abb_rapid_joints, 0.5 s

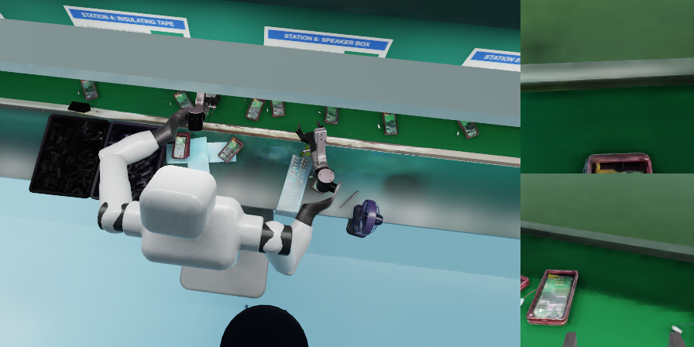R joints -14 11 25 -109 6 23 38, 472 -318 102, 92 28 -28, 29 -96 0, 71. L joints -51 28 75 -79 -90 16 53, 596 123 3, 74 1 -67, 2 -100 1, 58. Camera -35 -198 1336, 23 4 -97, 14 -99 -1
T_ROB_R: MoveAbsJ [-14.4,10.9,25.4,-109.0,5.9,22.8,38.2], vmax, fine, tool0;
T_ROB_R: g_MoveTo 70.6;
T_ROB_L: MoveAbsJ [-50.9,27.5,75.4,-79.5,-90.2,15.9,52.6], vmax, fine, tool0;
T_ROB_L: g_MoveTo 58.5;

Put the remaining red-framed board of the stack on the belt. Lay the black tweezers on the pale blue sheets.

T_ROB_R: MoveAbsJ [-13.0,28.4,23.6,-105.8,3.3,25.6,51.7], vmax, fine, tool0;
T_ROB_R: g_MoveTo 21.1;
T_ROB_L: MoveAbsJ [-51.7,29.5,74.2,-84.6,-92.3,18.0,55.7], vmax, fine, tool0;
T_ROB_L: g_MoveTo 70.6;
